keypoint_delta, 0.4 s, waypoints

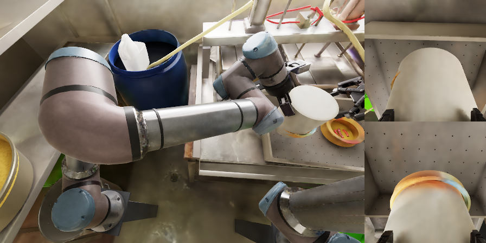R 512 486 330, -63 77 10, -15 0 -99, 88. L 373 485 348, 63 77 -9, 14 0 99, 88. Camera 703, -6 86 51, 100 7 0

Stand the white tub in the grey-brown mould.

R570561449497500495499499504 L574558449502499499501500499
